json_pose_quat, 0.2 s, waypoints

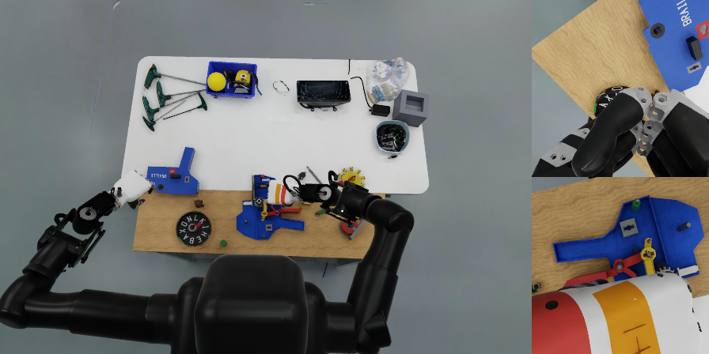R 350 -62 99, -29 5 -95, 21 98 -1, 26, tips -40 127 184, -43 175 202, -46 125 145, -65 132 133, -87 137 128. L 339 372 187, -10 -18 -98, 87 -50 0, 22, tips 36 108 196, 39 166 208, 41 119 149, 61 124 139, 84 127 136. Camera 79 -25 1306, 29 1 -96, 4 -100 0
{"right": {"position": [0.350, -0.062, 0.099], "rotation": [0.151, -0.107, -0.983, -0.010], "gripper": 0.026, "thumb": [-0.040, 0.127, 0.184], "index": [-0.043, 0.175, 0.202], "middle": [-0.046, 0.125, 0.145], "ring": [-0.065, 0.132, 0.133], "little": [-0.087, 0.137, 0.128]}, "left": {"position": [0.339, 0.372, 0.187], "rotation": [0.053, 0.861, 0.498, -0.090], "gripper": 0.022, "thumb": [0.036, 0.108, 0.196], "index": [0.039, 0.166, 0.208], "middle": [0.041, 0.119, 0.149], "ring": [0.061, 0.124, 0.139], "little": [0.084, 0.127, 0.136]}}

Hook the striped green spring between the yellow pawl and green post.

{"right": {"position": [0.348, -0.092, 0.109], "rotation": [0.139, -0.188, -0.972, -0.019], "gripper": 0.033}, "left": {"gripper": 0.027, "thumb": [0.036, 0.109, 0.196]}}
